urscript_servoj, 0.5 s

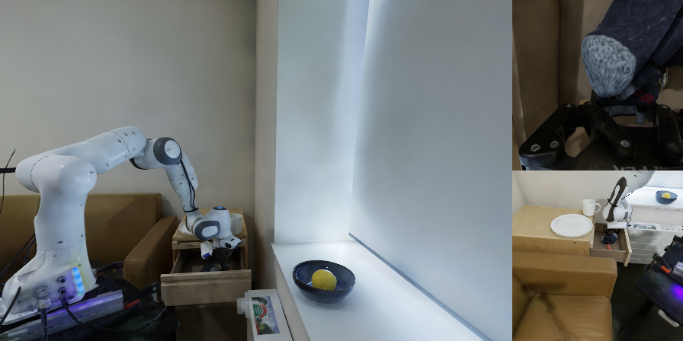R joints 12 69 -11 -96 29 165 18, 609 -30 48, 6 -4 -100, 63 77 0, 59. Camera -190 -855 713, 77 62 -13, 63 -78 1
servoj([0.2080, 1.1994, -0.1975, -1.6759, 0.5122, 2.8826, 0.3087])
rq_move(86)

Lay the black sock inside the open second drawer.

servoj([0.1960, 1.2261, -0.1865, -1.6283, 0.5093, 2.8731, 0.3139])
rq_move(200)
